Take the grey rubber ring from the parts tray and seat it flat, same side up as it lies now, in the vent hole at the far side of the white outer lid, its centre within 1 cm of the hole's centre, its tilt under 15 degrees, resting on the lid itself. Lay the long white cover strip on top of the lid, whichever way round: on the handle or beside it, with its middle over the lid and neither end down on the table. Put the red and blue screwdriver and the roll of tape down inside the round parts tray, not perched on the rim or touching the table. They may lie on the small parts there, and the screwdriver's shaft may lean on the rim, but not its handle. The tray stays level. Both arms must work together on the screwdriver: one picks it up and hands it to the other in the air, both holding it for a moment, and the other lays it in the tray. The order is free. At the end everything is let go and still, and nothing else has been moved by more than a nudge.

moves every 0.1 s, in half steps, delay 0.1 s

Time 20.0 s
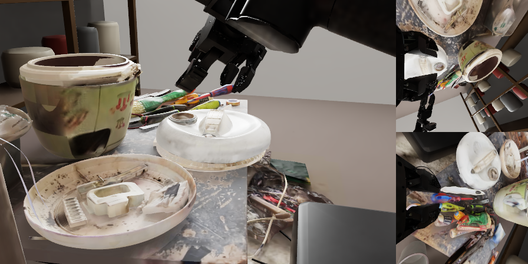C521 R523574532453579461436500577029e619481520 L493537427457556571529434570044e582508329

hold
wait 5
R499482492496504499490
R499462485492508501490
R497432467486512503490
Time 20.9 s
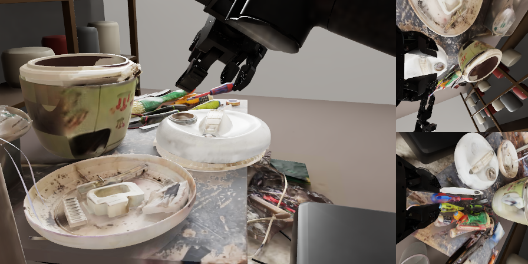C521 R523570531451577459438502579029e622479520 L493537427457556571529434570044e582508329

R496414453482518502490
R491424420477520502490
R488442394475522502490
R485466376475520502490
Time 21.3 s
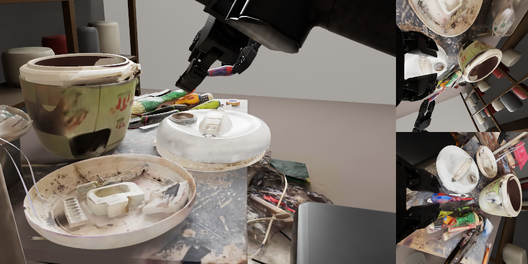C521 R521556516444570455451516586029e630478516 L493537427457556571529434570044e582508329

R483476374478520504490
R482482373477520502490
R484486366475520502490
R481484369475520502490
